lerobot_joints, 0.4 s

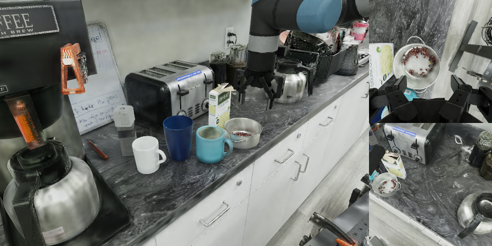R joints -179 -90 112 -112 -90 68, 463 140 146, 0 0 -100, -92 -39 0, 72. Camera 37 636 438, 75 -44 -49, -52 -85 -3
{"j1.pos": -179.3, "j2.pos": -89.6, "j3.pos": 112.0, "j4.pos": -112.2, "j5.pos": -90.0, "j6.pos": 67.5, "grip.pos": 85}

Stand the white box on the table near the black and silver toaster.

{"j1.pos": -174.9, "j2.pos": -79.1, "j3.pos": 86.7, "j4.pos": -97.5, "j5.pos": -90.0, "j6.pos": 76.4, "grip.pos": 84}
